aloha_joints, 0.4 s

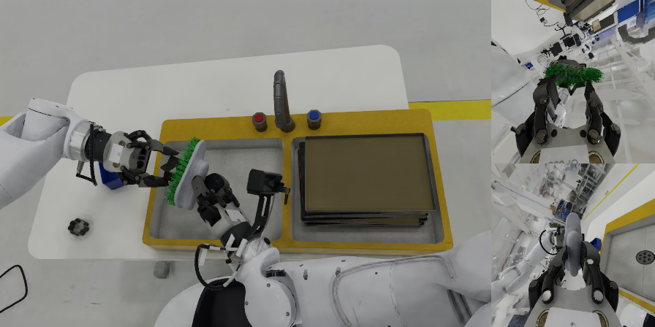R joints -34 -51 -31 -105 24 -13 -63, 392 -16 272, 82 58 4, 29 -35 -89, 23. L joints 42 -63 -29 -51 -53 46 -80, 421 51 272, -27 -93 -23, 84 -35 42, 47. Camera 145 -211 867, 42 17 -89, 4 -98 -17
[0.725, -1.105, -0.509, -0.883, -0.919, 0.799, -1.405, 0.42, -0.593, -0.882, -0.536, -1.840, 0.419, -0.235, -1.103, 0.20]

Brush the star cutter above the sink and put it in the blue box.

[0.724, -1.108, -0.504, -0.876, -0.917, 0.798, -1.411, 0.36, -0.509, -0.830, -0.507, -1.835, 0.490, -0.278, -1.007, 0.00]
